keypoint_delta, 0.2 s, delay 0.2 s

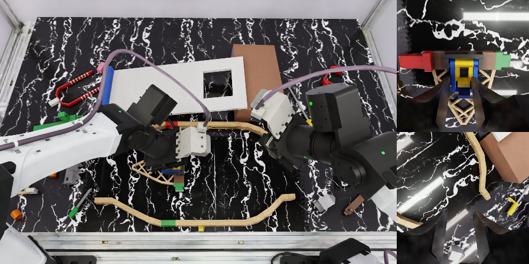R 176 565 251, -41 77 49, 56 -21 80, 34. L -61 687 262, 50 87 1, 1 1 -100, 28. Camera 724, 1 89 45, 100 -1 0

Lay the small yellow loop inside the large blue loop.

R488503508498502491508506497 L495492498498500495497501504
